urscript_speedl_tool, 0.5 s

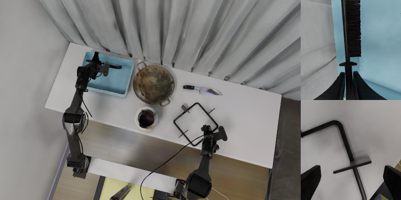R 345 1399 163, 25 94 25, 32 16 -93, 89. L -307 1321 595, 14 80 58, -20 60 -78, 11. Camera 1484, 0 96 27, 100 0 0

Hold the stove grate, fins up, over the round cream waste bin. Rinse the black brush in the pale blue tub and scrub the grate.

speedl(in_tool([0.007, -0.003, -0.021, 0.02, -0.35, 0.60]), a=5) # right
rq_move(167) # right
speedl(in_tool([0.000, 0.000, 0.000, 0.00, 0.00, 0.00]), a=5) # left
rq_move(255) # left
